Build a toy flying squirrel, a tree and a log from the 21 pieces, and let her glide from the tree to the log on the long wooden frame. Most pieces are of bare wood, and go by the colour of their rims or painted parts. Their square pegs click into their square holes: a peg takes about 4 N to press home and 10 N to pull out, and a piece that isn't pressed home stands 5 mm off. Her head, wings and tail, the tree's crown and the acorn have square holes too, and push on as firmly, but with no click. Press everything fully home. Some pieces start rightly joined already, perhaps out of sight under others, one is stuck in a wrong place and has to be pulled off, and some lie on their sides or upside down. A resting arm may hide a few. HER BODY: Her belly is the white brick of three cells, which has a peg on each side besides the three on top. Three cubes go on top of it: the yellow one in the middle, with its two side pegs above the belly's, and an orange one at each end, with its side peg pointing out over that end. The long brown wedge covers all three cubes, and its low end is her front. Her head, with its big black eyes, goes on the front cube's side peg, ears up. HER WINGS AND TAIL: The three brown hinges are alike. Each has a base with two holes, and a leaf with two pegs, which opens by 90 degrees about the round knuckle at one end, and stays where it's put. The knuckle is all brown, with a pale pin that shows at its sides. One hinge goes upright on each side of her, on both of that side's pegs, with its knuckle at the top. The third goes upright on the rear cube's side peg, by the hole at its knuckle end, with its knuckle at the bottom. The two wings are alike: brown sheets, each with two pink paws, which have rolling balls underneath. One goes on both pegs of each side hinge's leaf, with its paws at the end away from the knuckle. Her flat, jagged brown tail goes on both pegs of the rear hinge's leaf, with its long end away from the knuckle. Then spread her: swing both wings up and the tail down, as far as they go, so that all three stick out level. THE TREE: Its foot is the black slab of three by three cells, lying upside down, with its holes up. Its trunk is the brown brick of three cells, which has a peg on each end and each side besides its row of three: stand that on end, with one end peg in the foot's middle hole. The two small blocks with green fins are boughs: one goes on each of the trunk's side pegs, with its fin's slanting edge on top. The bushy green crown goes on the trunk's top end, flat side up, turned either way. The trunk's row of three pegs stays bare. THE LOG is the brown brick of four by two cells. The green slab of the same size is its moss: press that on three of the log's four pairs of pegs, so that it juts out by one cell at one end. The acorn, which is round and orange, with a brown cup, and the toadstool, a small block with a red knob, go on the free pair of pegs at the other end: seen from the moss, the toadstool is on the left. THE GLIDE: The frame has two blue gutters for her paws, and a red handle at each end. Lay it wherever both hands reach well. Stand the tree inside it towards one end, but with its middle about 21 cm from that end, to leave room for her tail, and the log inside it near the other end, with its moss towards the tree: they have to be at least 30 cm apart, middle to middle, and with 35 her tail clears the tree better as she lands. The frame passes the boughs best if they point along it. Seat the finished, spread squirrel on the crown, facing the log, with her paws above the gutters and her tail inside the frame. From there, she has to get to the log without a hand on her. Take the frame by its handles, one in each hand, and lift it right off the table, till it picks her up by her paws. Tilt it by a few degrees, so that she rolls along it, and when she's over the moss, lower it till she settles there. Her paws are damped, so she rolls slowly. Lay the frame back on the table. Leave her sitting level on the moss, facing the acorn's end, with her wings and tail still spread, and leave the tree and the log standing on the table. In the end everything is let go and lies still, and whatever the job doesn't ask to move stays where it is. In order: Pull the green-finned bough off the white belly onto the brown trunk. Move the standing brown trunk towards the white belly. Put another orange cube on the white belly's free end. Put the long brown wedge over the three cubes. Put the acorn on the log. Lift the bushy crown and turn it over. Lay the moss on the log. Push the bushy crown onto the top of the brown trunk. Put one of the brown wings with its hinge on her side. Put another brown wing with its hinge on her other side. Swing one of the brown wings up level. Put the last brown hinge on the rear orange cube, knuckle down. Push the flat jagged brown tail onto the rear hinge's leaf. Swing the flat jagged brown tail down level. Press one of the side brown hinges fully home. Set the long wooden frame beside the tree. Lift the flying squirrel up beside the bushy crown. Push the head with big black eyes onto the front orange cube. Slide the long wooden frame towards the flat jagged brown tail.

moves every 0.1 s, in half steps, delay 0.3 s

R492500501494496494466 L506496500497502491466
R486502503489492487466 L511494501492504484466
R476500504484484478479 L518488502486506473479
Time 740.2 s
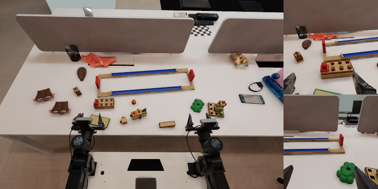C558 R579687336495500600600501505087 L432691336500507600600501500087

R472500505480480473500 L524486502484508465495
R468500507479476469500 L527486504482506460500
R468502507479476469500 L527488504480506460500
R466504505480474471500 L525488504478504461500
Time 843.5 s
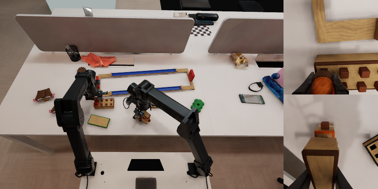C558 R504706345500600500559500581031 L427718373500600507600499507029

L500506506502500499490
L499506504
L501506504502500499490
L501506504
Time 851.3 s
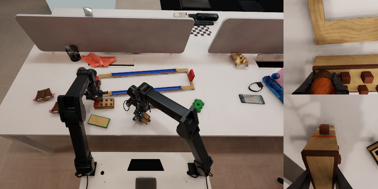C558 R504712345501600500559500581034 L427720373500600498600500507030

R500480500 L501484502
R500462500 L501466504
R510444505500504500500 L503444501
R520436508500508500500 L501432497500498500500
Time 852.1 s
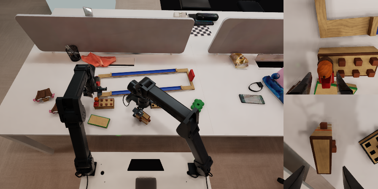C558 R505699347498600502562500578053 L427708373500600499600500509038

R559470541510530503500 L504494475500466500500
R553480539508528504500 L504500480500470500500
R558482539510530503500 L504502482502470499500
R560482541510532503500 L506502479502468499500
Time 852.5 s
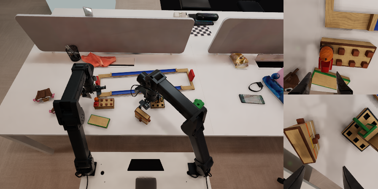C558 R516694355497600505576499565053 L427705368500600497597501526038

R555484536510528503500 L505500484502470499500
R558488535509528501500 L504500482502468499500
R565490535509532501500 L506502479502466499500
R560490532509528501500 L506502481502470499500
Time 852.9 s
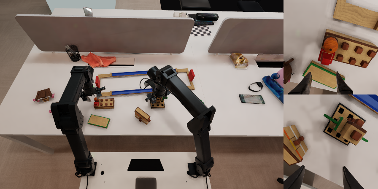C558 R526692361496600509586498552053 L428705364500600497591501541038

R562492532509530501500 L506504481502470499500
R565494530510532503500 L505506477502468499500
R560496526509528501500 L504504480502470499500
R562498527509530501500 L504504480502470499500
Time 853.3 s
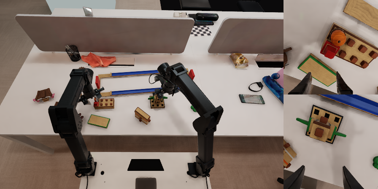C558 R537691366497599513594498535053 L428704359500600498582501557038

R565500524509532501500 L505508477502468499500
R563500523507528502500 L506506479502470499500
R567502522508530499500 L504508480502470499500
R568508519508532499500 L503508478502468499500
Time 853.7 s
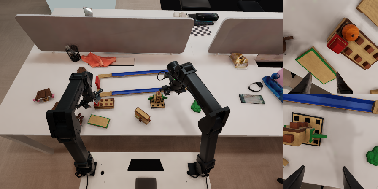C558 R550692371499598517599498515053 L429705353500600499568501573038

R563506517508530499500 L504508480500470500500
R567508515509530501500 L503508478502470499500
R572512513508532499500 L504510475502468499500
R565512511506528500500 L503510478500470500500
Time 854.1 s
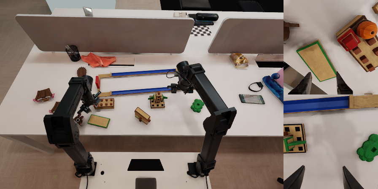C558 R563694374503598520600498496053 L429706349500600499554501584038

R566514509506528500500 L504518480500470500500
R570518506506530500500 L502526476500468500500
R567518505508530499500 L503524478502470499500
R566522501508530497500 L501526489502480499500
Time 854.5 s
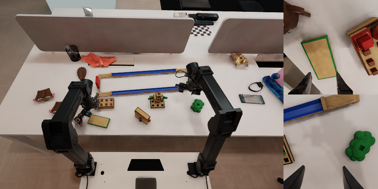C558 R575697375506598521598499478053 L430708343500600500538500592038

R567524498506530498500 L501530497502488499500
R569526498506530498500 L503532501500494500500
R561530498506526498500 L501520502
R548530498506522498500 L501510502
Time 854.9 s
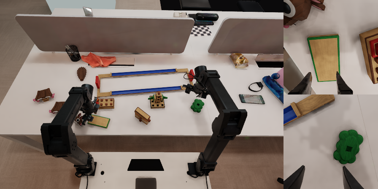C558 R587703374510597522592500460053 L430713340500600500526500597038

R536526500504516499500 L501506502
R530518502503514497500 L500506500
R526516502503510497500 L500506500
R520512502503508497500 L500506500
